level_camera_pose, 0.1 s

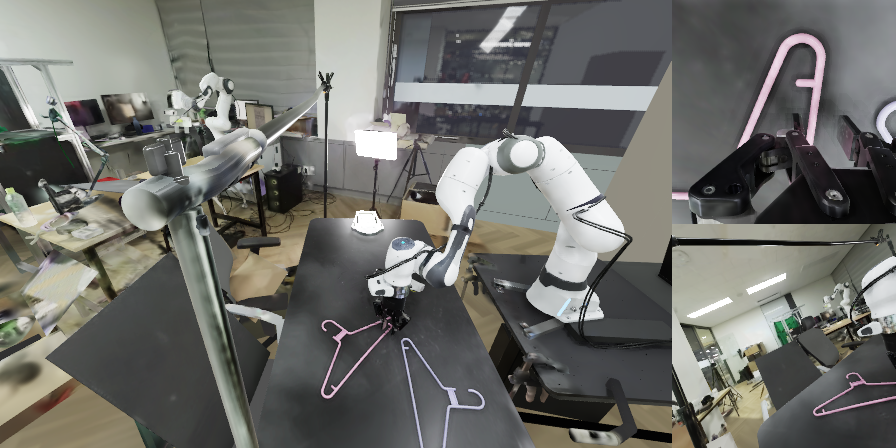R 185 794 674, -5 100 -5, 75 0 -66, 35. Camera 817, 0 48 87, 100 0 0
R546698418495600495575500434035

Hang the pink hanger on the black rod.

R545702418495600494574500433035
